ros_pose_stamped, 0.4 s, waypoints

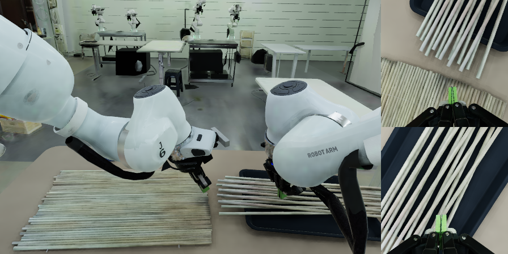R 435 -280 88, 19 -22 -96, -89 -46 -7, 0. L 453 -58 87, 20 -37 -91, -90 -44 -2, 0. Camera -89 -15 554, 89 0 -45, 1 -100 2
right_pose: {position: {x: 0.4346, y: -0.2805, z: 0.0881}, orientation: {x: 0.842, y: -0.520, z: 0.140, w: 0.044}}
right_gripper: {position: 0.0000}
left_pose: {position: {x: 0.4530, y: -0.0578, z: 0.0873}, orientation: {x: 0.828, y: -0.517, z: 0.188, w: 0.106}}
left_gripper: {position: 0.0000}

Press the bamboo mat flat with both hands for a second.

right_pose: {position: {x: 0.4478, y: -0.1686, z: 0.0879}, orientation: {x: 0.915, y: -0.358, z: 0.184, w: 0.030}}
left_pose: {position: {x: 0.4574, y: 0.0567, z: 0.0875}, orientation: {x: 0.905, y: -0.357, z: 0.221, w: 0.069}}
